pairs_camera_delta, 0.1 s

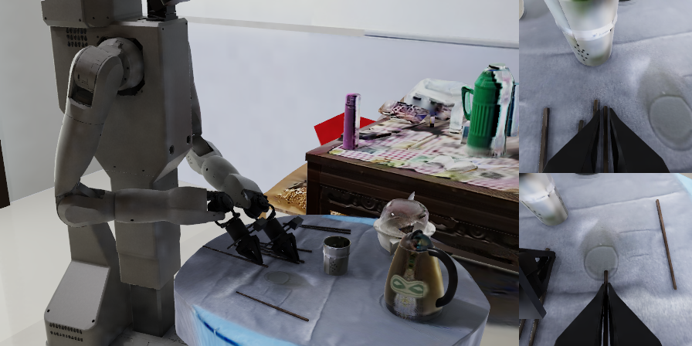R -1 271 1873, 59 80 -10, -53 29 -80, 5. L 113 273 1946, 60 80 -10, -52 29 -80, 14. Camera 941, 0 -94 -34

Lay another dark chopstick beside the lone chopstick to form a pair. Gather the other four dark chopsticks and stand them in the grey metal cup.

R: position x=+0 y=+0 z=+0 grip=-5 | L: position x=-1 y=-20 z=+4 rotation rx=-1.2 ry=-0.4 rz=+0.8 grip=+28
